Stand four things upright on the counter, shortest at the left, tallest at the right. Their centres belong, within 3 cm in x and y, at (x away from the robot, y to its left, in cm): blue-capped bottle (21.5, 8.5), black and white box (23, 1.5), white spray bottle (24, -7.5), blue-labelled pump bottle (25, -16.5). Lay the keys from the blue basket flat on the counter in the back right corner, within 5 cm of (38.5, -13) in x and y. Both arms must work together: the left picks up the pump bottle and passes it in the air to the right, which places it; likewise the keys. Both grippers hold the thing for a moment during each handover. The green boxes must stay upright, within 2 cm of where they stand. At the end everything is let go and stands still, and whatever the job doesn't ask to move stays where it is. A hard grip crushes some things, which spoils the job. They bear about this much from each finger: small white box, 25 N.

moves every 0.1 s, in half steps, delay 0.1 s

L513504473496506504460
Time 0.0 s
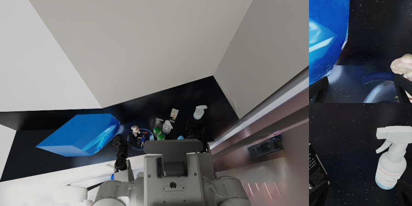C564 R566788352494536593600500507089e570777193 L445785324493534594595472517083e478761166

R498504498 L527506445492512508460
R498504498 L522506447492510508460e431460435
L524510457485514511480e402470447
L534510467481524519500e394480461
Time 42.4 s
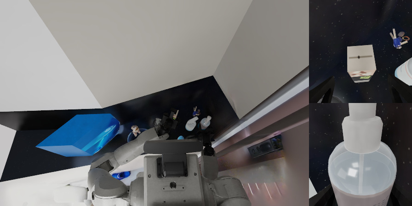C564 R590808353504514599600501496064e572777193 L529782357534561572591499458072e420774265

R500504500
R500504500
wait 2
L509516520
L516534539
L510530535
L510518535
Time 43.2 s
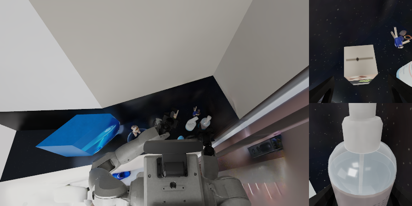C564 R591808353504514599600500496064e573777194 L530788362533562571591499458072e422774266

L515516533
L511516531
L507512522e516504505
L507508520e516504503
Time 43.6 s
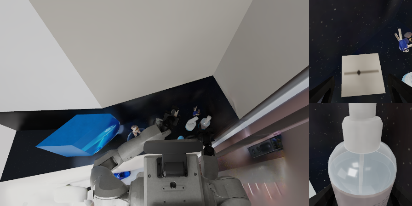C564 R591808353504514599600500496064e573777194 L533791366534561571591499458072e425774269

L507508512500500500495
L502504506500500500495
L500500502500500500493
L498500502502500500493
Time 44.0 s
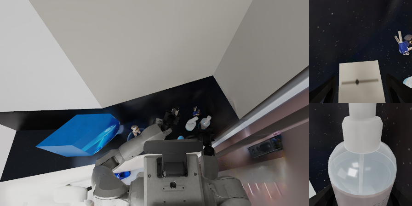C564 R591808353504514599600500496064e573777194 L533791367534561571591499458064e426774269

L498500502502500500493
L498500504500500500493
L500500502500500500493
L500500500500500500493
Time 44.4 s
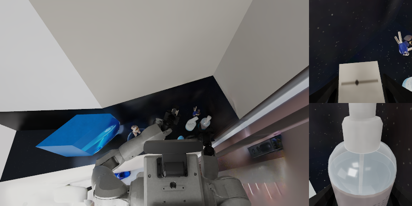C564 R591808353504514599600500496064e573777194 L533791368534561572591499458055e426774269

L498500500500500500493
L500500500500500500493
L500500500500500500493
L500500500500500500495
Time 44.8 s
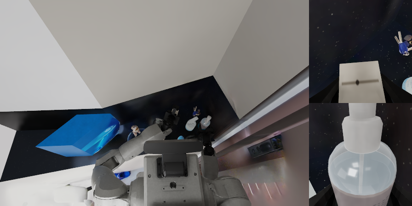C564 R591808353504514599600500496064e573777194 L533791368534561572591499458050e426774269

L500500500500500500495
L500478494500504500506
L503456488500506500500
L502460490
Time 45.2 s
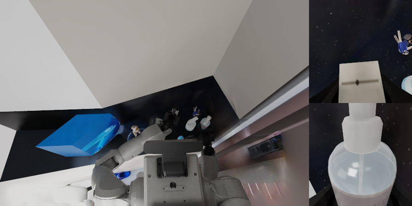C564 R591808353504514599600500496064e573777194 L534790365536563569589499455050e426774269

L500472504
L498488508
L498492504
L498492504
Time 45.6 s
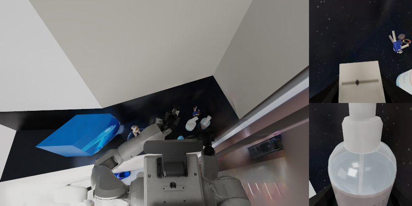C564 R591808353504514599600500496064e573777194 L534787365536562570589499455050e425774269

L498492504
L500492504
L500494504
L500496502
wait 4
R500500500498500500518 L505500482500512500500
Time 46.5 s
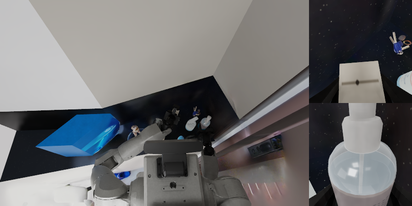C564 R591808353504514599600500496064e573777193 L534786365537561570589498454050e423773270

R500500500498500500518 L510502464500522500500
R499496470500500500517 L506502456500526502500
R499484442 L502506458500526504500
R485474427498494500500 L504504462500524502500e449466524
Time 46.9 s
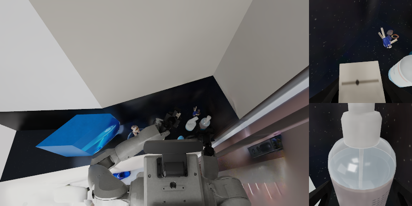C564 R590807347503516599600500497081e573774188 L537787357549562562579498439050e417769272

R471466433492488500500 L503502470500520500500e453464528
R467452444494484500500e529460439 L499500480502516500500
R460452450496480498487e537462446 L501500482502516500500
R454460450494478498487 L507502476500516500500
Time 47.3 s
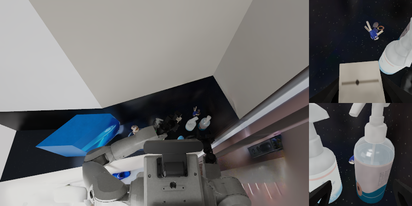C564 R583800336492520598600499509071e577767177 L538787352556561556572499430050e410765275

R450466448490478498492 L509504474500516500500
R464474464494484500500 L507504484500512502500e481476523
R464476464496482498500 L509502488500510502500e485474529
R456480458494480498500 L514498495500512500500
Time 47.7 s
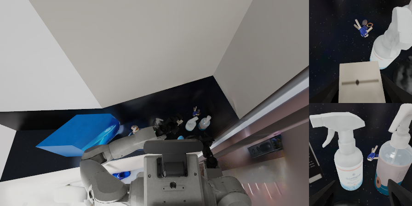C564 R576796330481524595598499519067e581762170 L540789347560562550565498424050e408762277

R444478447494476498500e516464461 L518496495502514498500
R462486460496484498500e501474472 L512502495500510500500
R464488462496484498500 L508510496500506502500
R452488458494482498500 L510514494498506502500e499486520
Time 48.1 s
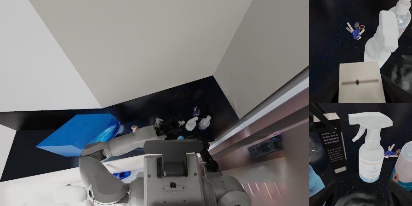C564 R567794322470528591595499532067e585756165 L543788346564561547560499420050e407759281

R446484453494478498500 L512514499500506502500e499484524
R460490462494484498500 L510506504500506500500
R467492476496488498500e499488488 L504504508
R469494485498488498500e492496494 L502508502
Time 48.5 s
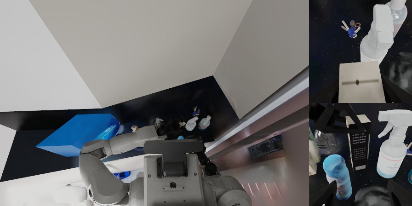C564 R557793314458533584589499545067e588752162 L544789346565561545557499418050e407757284

R468492491500490500500 L502510498
R476492493500494500500 L502510498
R482494495500494500500 L502510496
R484494497 L502510498
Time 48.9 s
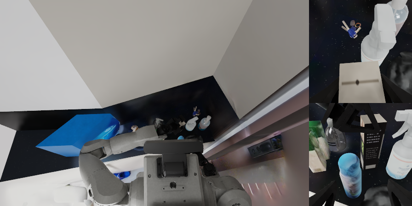C564 R552793312454534582587500549067e587752161 L544790346565561545557499418050e407757284

R484494497500496500500 L502510498e498492508
R484494495498496500500 L502510496e498492510
R484492497500494498500 L500506500
R490492498 L498504504
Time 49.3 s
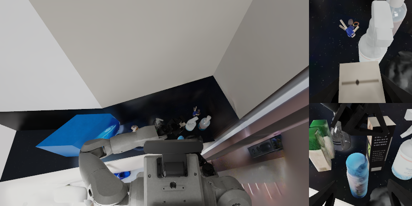C564 R550794311452535580586500551067e588752161 L545791345566561544556499417050e407756285

R496494500e490502500 L498506502
R498492502e486502497 L498504502
R498492502 L498504502
R500492502
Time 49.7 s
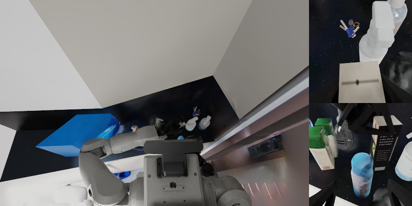C564 R549794310451535580585500552067e587752161 L545791345566561544556499417050e407756285

R500492502
R500494502
R502496502
hold
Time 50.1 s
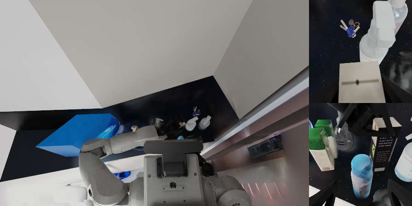C564 R549793311451535580585500552067e587752161 L545791345566561544556499417050e407756285

hold
hold
hold
R485508519 L500502500500500500517
R474516541 L500500500500500500517
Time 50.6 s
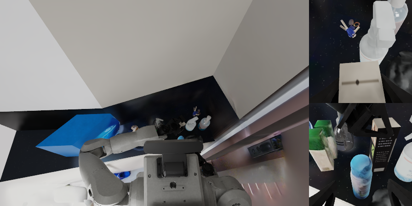C564 R549793311451535580585499552067e586754163 L545791345566561544557499418054e407756285

R470518553 L500500498500500500512
R478516549
R484512535 L487486487
R489512526 L471474479
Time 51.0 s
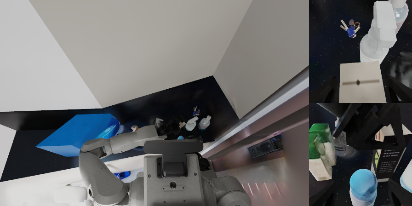C564 R543796320451534580585499553067e584760169 L544790344566561544556499417065e404755284

R493508512500500500460 L458460466
R500506504500500500460 L448460462500502500500
R502504502500500500460 L462470466e453472486
R502504502500502500463 L460472466500506500500
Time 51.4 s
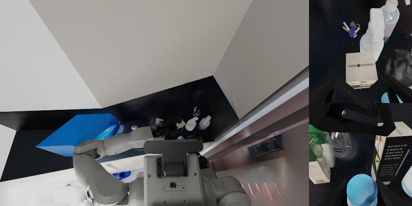C564 R542796321451534580585499553037e584762171 L536783338567560543555499417065e396750282

R502504500498502500463 L456464464500510500500
R502504500498500500463 L457454468502510498500
L449454482504508500500
L447456482502508498500
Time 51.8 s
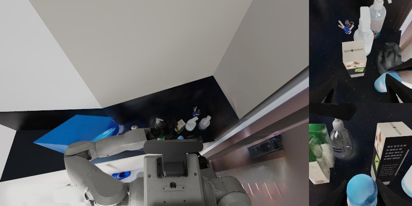C564 R542796321451534580585499553037e583762171 L530776333570560539550498413065e388744279

L451456482502508498500
L447454488502508498500
L449454486502508498500
L451456488502506498500
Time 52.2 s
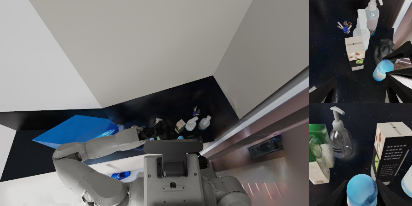C564 R542796321451534580585499552037e583762171 L521767329574558535544498410065e379736275

L468474493
R496480502 L460464488502508500500
R492458504 L447446480502512498500
R492464504e512500503 L453456488502508498500
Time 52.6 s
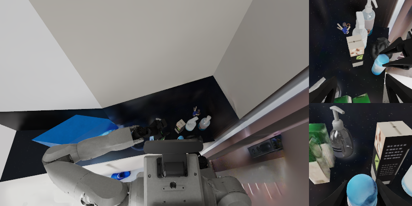C564 R542796321451537579585501552037e584762171 L514759325577557529537497407065e372728271

R494472506e512500503 L470484507
R498486504
R500488504 L506502494
R498488504 L504502494
